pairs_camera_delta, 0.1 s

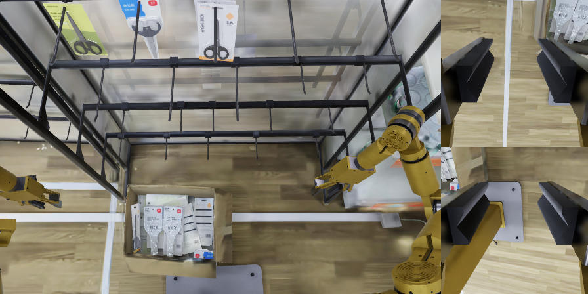R 325 144 1232, -24 44 87, 97 11 21, 44. L -528 178 1198, 3 37 93, 100 -6 -1, 40. Camera 1909, -1 -35 -94

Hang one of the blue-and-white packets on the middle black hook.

R: position x=-84 y=+42 z=+8 rotation rx=-10.3 ry=-10.5 rz=+10.9 grip=+1 | L: position x=+0 y=+0 z=+0 grip=+1
